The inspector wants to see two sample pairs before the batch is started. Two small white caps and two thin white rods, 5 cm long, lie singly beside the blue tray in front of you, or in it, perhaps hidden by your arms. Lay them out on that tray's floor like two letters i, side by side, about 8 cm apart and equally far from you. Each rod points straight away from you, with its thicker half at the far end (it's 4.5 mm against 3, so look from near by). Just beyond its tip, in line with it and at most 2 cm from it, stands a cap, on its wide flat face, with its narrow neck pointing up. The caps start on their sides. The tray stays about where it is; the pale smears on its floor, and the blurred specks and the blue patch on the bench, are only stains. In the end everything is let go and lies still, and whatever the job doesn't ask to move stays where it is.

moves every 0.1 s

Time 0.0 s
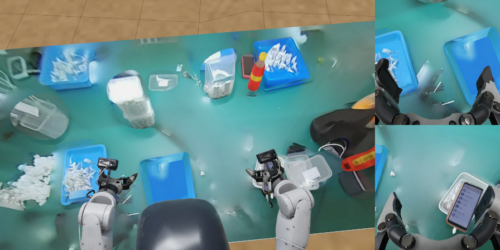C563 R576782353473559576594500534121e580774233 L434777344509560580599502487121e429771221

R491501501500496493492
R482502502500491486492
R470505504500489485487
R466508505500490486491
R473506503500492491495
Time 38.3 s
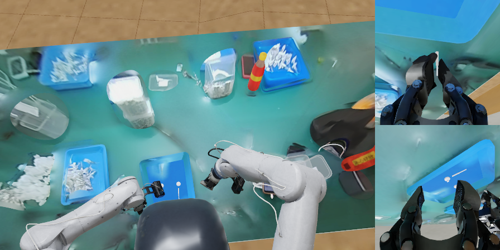C563 R524808340469595498456483412049e576687304 L450824318500600499544499410001e393736271

L528498517501482499499
L525499514501482500500e519502517
L523500511500482500500e519499516
L519500512500483500500
L518501511500483500500
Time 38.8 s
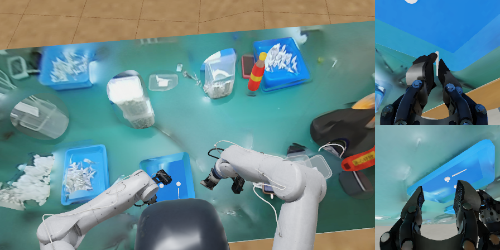C563 R524808340469595498456483412049e576687304 L460824324500600500568500427001e401738277

L516502510500482500500
L515504507500482499500
L512505506500482499500e511500507
L511505505500482499500e511498508
L508504508500482501500
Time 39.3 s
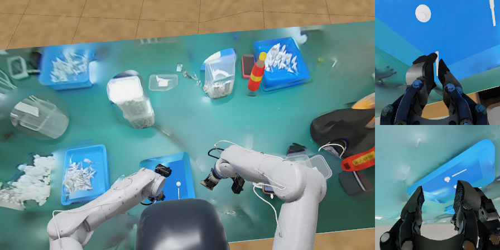C563 R524808340469595498456483412049e576687304 L466826328500600500590500457001e408740280

L508505507500482500500
L508506506500482500500
L506508504500482500500
L507508504500482499500
L506509504500482499500
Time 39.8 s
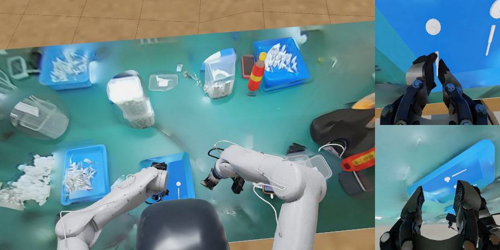C563 R524808340469595498456483412049e576687304 L469829331500600501599500489001e413743280

L504509503500484499500
L503508502499486499500
L502506502499488500500
L502506502500494500500
L502507502
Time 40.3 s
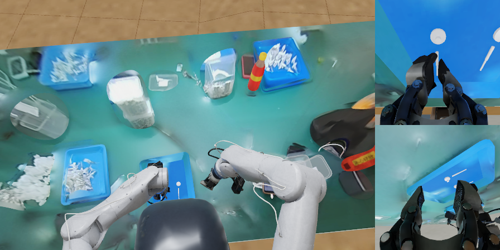C563 R524808340469595498456483412049e576687304 L470832333500600501600500507001e416746279

L501507502
L502504501
L502502500
L501502499
hold
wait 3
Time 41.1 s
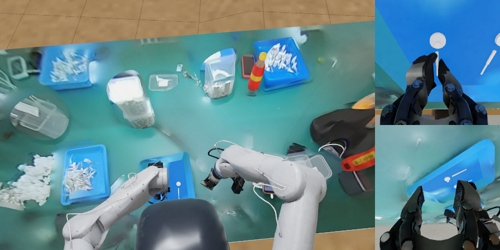C563 R524808340469595498456483412049e576687304 L470834333500600501600500507001e417747279

L501500500500500500514
L501499500500500500514
L501498500500500500512
L500498500
L497485500500500499508
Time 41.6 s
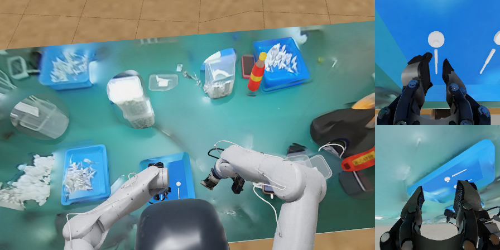C563 R524808340469595498456483412049e576687304 L470833332501600500600499507016e416746279

L494473500500500498507
L478465499501500496520
L464463494501500494517
L454465491501499494524
L455469489501499494516
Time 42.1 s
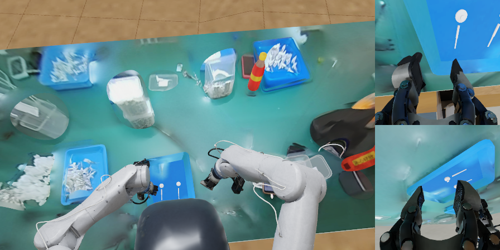C563 R524808340469595498456483412049e576687304 L456816329510600501599490507045e399740273

L466473491500500494509
L476476494500500494500
L489486497501500497500
L495496499
hold
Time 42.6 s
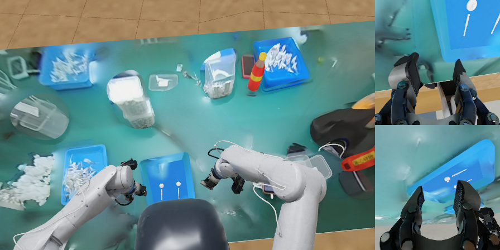C563 R524808340469595498456483412049e576687304 L449809327516599501598484507049e389736266

hold
hold
hold
hold
hold
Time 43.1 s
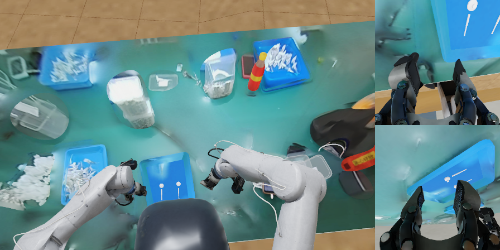C563 R524808340469595498456483412049e576687304 L448809327516599501599484507049e389736266

hold
hold
hold
hold
hold
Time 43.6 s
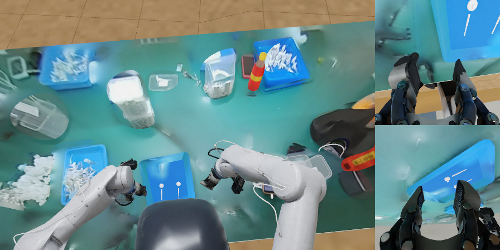C563 R524808340469595498456483412049e576687304 L448809327516599501599484507049e389736266

hold
hold
hold
hold
hold
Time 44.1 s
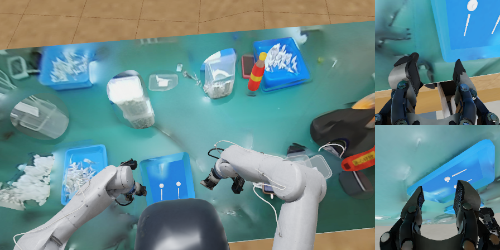C563 R524808340469595498456483412049e576687304 L448809327516599501599484507049e389736266

done
